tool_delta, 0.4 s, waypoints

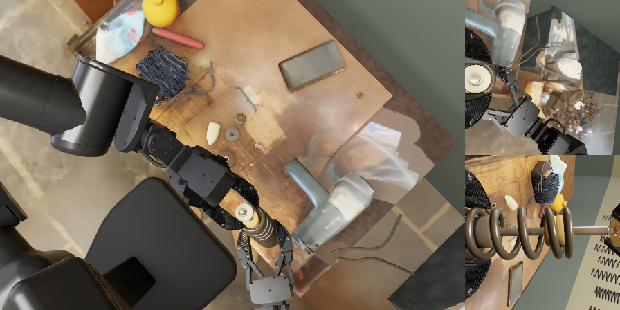R 59 923 -65, -14 28 95, 96 -20 20, 59. L 18 770 -28, 58 66 -48, -61 -5 -79, 33. Camera 1061, 0 100 10, 100 0 0

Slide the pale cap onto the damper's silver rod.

R500500500500500500459 L490501516500500499486
